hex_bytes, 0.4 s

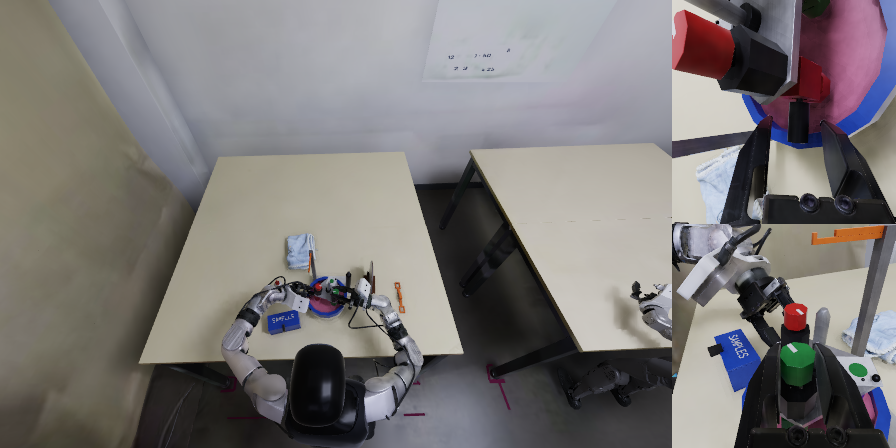R -20 902 398, -96 0 29, 29 4 96, 22. L -117 965 424, 67 66 34, -30 66 -69, 35. Camera 1072, -1 79 62, 100 2 0

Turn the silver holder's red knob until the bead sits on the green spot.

800800800800800800FFF70B7EE63784B89B7A88D0
